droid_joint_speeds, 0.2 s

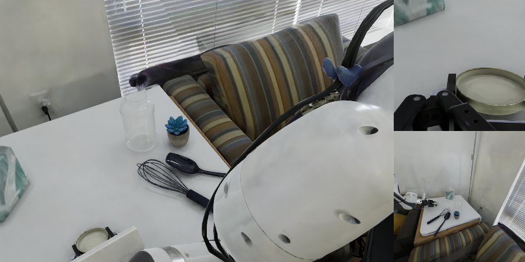R joints 43 70 -12 -81 -96 129 -29, 707 259 29, 83 -43 -35, -47 -88 -2, 67. Camera 352 489 683, 33 -65 -69, -89 -45 0

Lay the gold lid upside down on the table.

[0.00, 0.01, 0.00, 0.02, 0.02, -0.02, -0.02, 0.70]
